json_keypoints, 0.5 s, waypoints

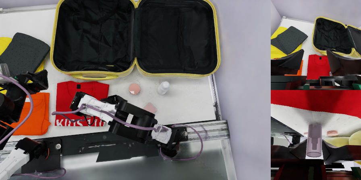R 153 -114 54, 1 -51 -86, 100 3 -1, 49. L 294 207 254, 96 -7 -28, -1 -97 23, 91. Camera 66 -159 885, 20 -2 -98, -10 -100 0
{"right": {"points": [152.1, -52.3, 156.9, 118.5, -115.1, 54.4, 187.0, -112.9, 53.6]}, "left": {"points": [179.4, 215.4, 287.3, 293.7, 152.7, 266.1, 294.7, 260.5, 241.1]}}

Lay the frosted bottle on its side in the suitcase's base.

{"right": {"points": [154.9, -55.6, 193.2, 127.4, -116.3, 89.7, 182.7, -115.8, 89.5]}, "left": {"points": [179.4, 215.4, 287.3, 293.8, 152.7, 266.2, 294.7, 260.5, 241.2]}}
